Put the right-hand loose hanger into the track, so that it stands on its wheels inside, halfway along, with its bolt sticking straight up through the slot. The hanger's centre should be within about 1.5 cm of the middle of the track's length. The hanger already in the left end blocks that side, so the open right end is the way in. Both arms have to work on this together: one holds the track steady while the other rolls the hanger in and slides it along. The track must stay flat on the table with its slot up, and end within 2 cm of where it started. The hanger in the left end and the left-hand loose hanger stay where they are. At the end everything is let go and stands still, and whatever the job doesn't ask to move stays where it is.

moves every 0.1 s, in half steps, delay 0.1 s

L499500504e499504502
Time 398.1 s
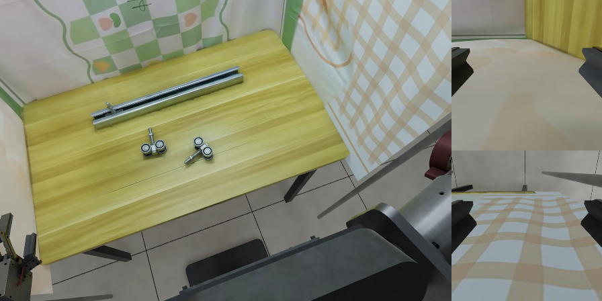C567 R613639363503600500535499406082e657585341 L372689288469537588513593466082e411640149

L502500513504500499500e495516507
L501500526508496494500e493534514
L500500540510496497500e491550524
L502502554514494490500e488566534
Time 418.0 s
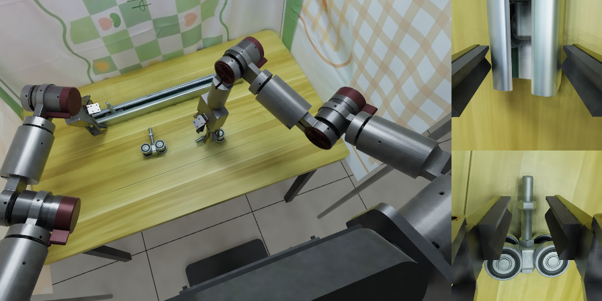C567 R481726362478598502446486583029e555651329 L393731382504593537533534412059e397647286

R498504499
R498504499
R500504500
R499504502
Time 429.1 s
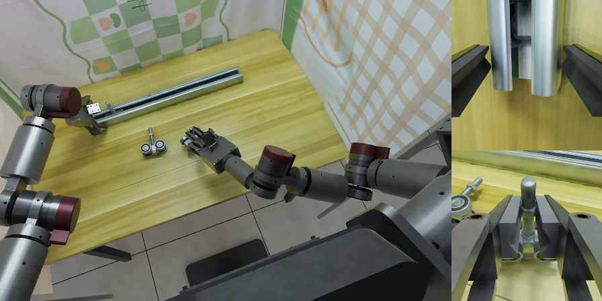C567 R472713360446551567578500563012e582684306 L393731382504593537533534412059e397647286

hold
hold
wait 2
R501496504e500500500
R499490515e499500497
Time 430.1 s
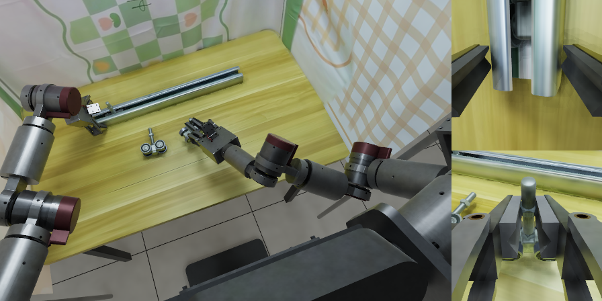C567 R472708367446551567578502562012e581683306 L393731382504593537533534412059e397647286

R522464586498508506490e488494487
R537466600498510506490e488494487
R552472605499512504490e489494490
R569482611499514504490e489494490
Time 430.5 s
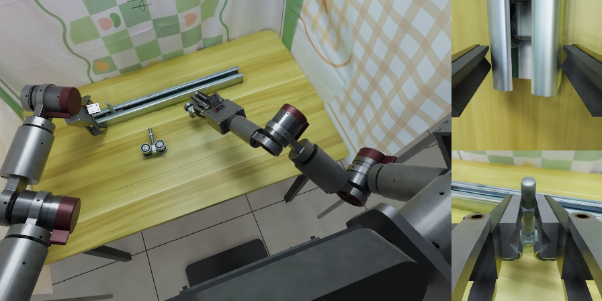C567 R478700387448550569581504558012e579682303 L393731382504593537533534412059e397647286

R586490616499516504490e491494490
R601502610499518502490e493494491
R611512605500518500490e494494494
R616522592498518499490e496496494
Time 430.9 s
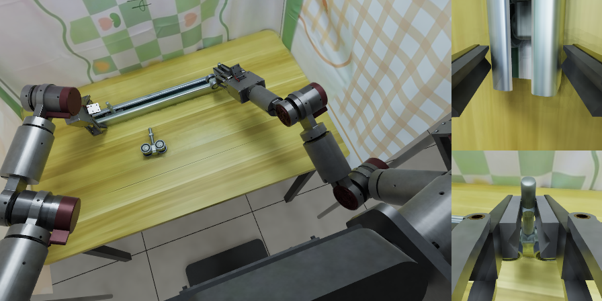C567 R497699411456549575587504549012e577680302 L393731382504593537533534412059e397647286

R616528580499518497490e497496497
R607530564499516496490e499498497
R590530545499514496490e499498497
R570522531499510497490e499498497
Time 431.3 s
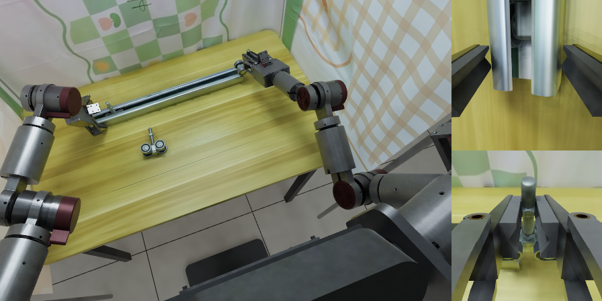C567 R520704427467550580593501538012e576679301 L393731382504593537533534412059e397647286

R539514516e500500500
R513506505e500500500
hold
hold
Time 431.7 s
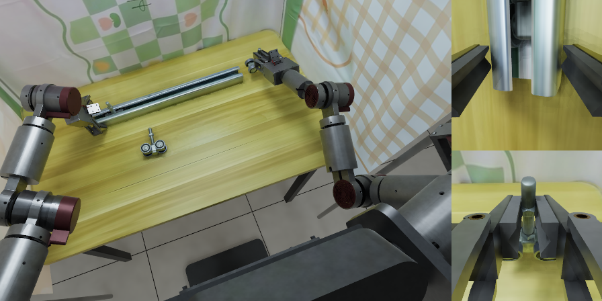C567 R528707430470551581594500535011e576679301 L393731382504593537533534412059e397647286

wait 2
R497508503
R495516507
R497518508
R498516506e524510515
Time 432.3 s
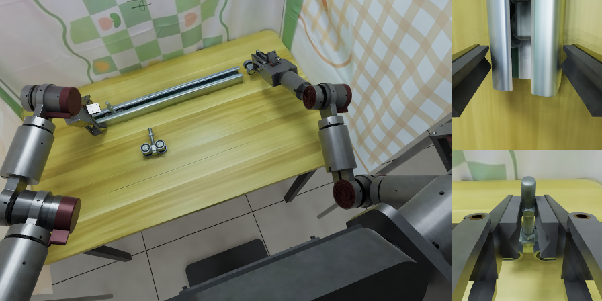C567 R526709431469551580593500536011e577679301 L393731382504593537533534412059e397647286

R498516506e528512516
R502514507
R502514505
R499512502
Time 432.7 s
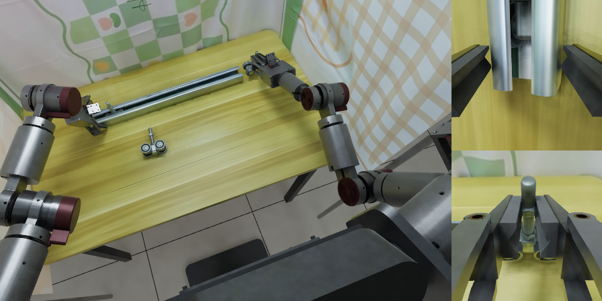C567 R526712432469551580594500535011e580681303 L393731382504593537533534412059e397647286

R499512502
R499510502e519506511
R499510502e521506514
R504508506
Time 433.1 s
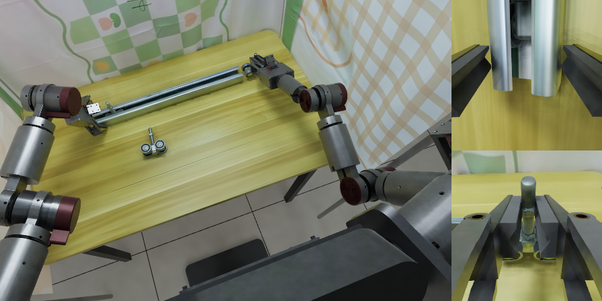C567 R526715432469551580594501535011e582681304 L393731382504593537533534412059e397647286

R503506503
R502506501
R500506500
R499506502
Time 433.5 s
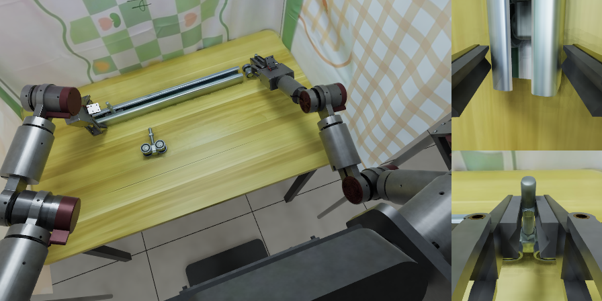C567 R526716432469551580594500535011e583682305 L393731382504593537533534412059e397647286

R499506502e512504508
R500504500e514504509
R504504501
R501504503
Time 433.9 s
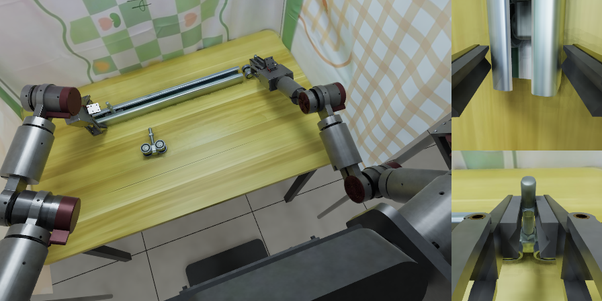C567 R526717432469551580594500535011e585682306 L393731382504593537533534412059e397647286

R501506503
R500504500
R500504500
R500504500
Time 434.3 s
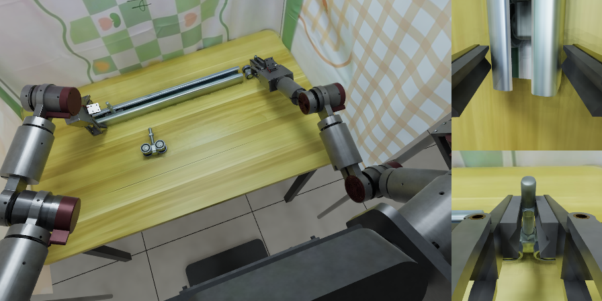C567 R526718433470551580594500535011e585682306 L393731382504593537533534412059e397647286

R502504501
R502506501
R500506500
hold
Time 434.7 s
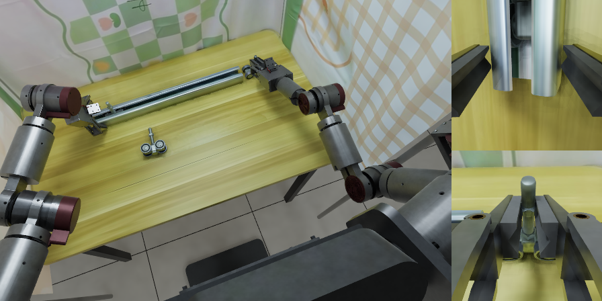C567 R526718433469551581594500535011e586682306 L393731382504593537533534412059e397647286

Re508502507
Re508502507
hold
hold
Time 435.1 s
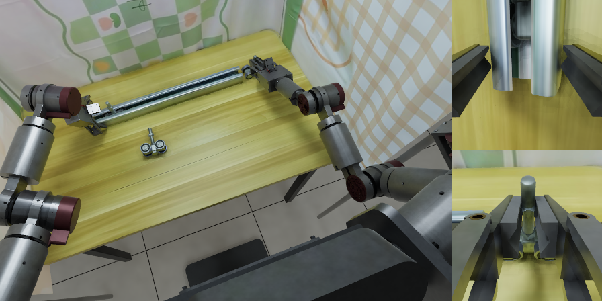C567 R525718433469550581594501535011e586683307 L393731382504593537533534412059e397647286

hold
hold
R498500499
R494498500
R490498499
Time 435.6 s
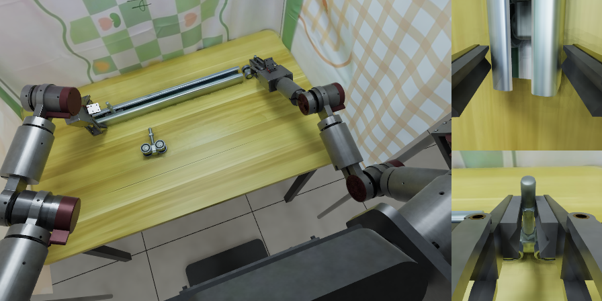C567 R526718433469550581594501535011e586683307 L393731382504593537533534412059e397647286

R487498495
R483500494
R483500494
R483498494
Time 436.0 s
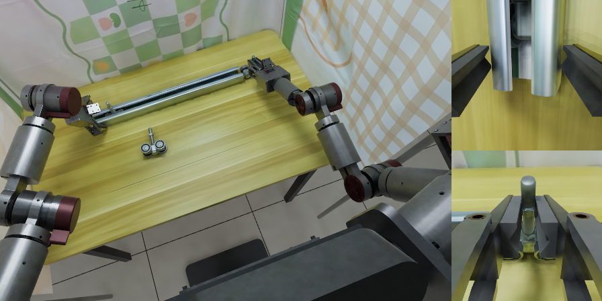C567 R523718432470550581594500535011e585682306 L393731382504593537533534412059e397647286

R483498494
R483500494
R483500494
R481498493
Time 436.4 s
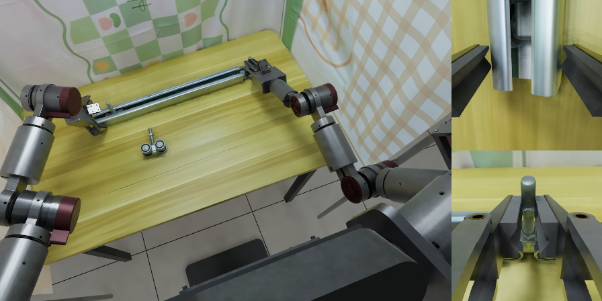C567 R521718431470550581594500535011e583681306 L393731382504593537533534412059e397647286

R481500493e500500506
R481500493e503500510
R485498495
R491498497
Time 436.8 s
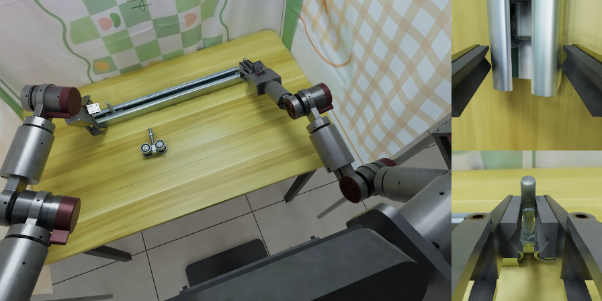C567 R516718430469550581594501535011e581681306 L393731382504593537533534412059e397647286

R492498497
R489500496
R489500496
R489500496e505500510
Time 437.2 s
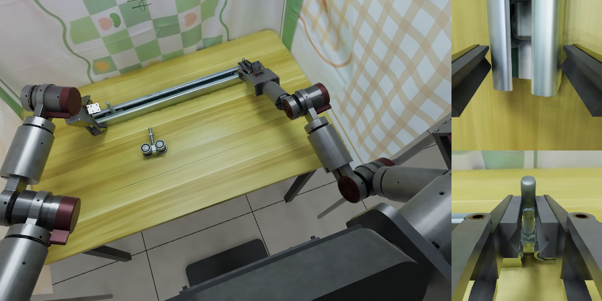C567 R515718429470550581594500535011e581681306 L393731382504593537533534412059e397647286

R489500496e507502511
R494498500
R494498498
R492500497
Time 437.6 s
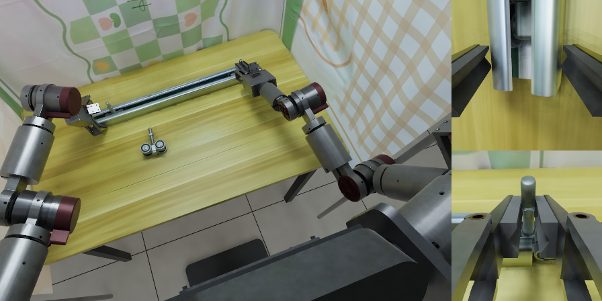C567 R513718428469550581594501535011e581681307 L393731382504593537533534412059e397647286

R494500498
R492498497
R492500497e507500511
R494500498e508502513
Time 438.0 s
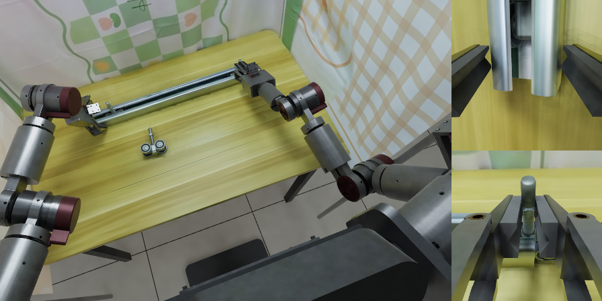C567 R512718428470550581594500535011e580680307 L393731382504593537533534412059e397647286

R497498501
hold
R496500499
R494500498
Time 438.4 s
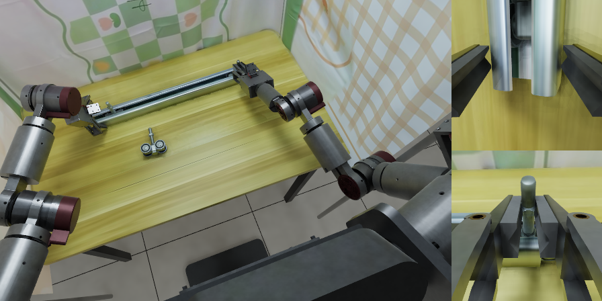C567 R511718428469550581594501535011e581681308 L393731382504593537533534412059e397647286

R496500499
R496500499
R494500498e505500510
R494498498e506500513
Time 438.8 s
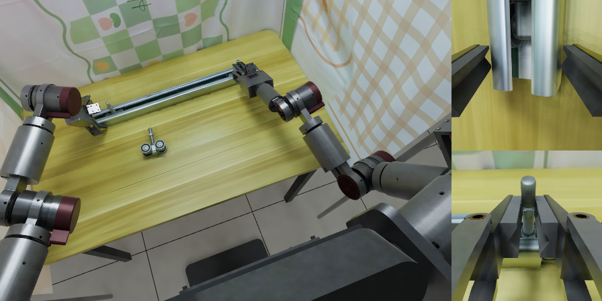C567 R510718427469550581594501535011e581681308 L393731382504593537533534412059e397647286

R498498499
R498500499
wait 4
R491500497500500500514
R481500493500498500507
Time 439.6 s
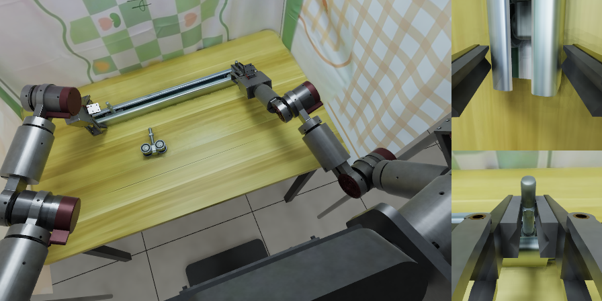C567 R509718427470550581594500535011e581681309 L393731382504593537533534412059e397647286

R474498491500496500505
R472498490
R472500490500496500500
R474500491e501498509
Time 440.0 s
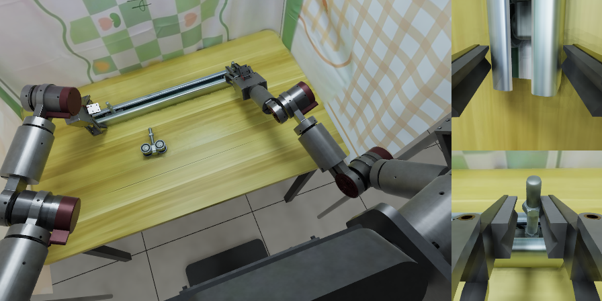C567 R505718426469550581593500536019e579680309 L393731382504593537533534412059e397647286

R476498491500496500500
R475496493501494498500
R474498491500494500500
R472498490500494500500
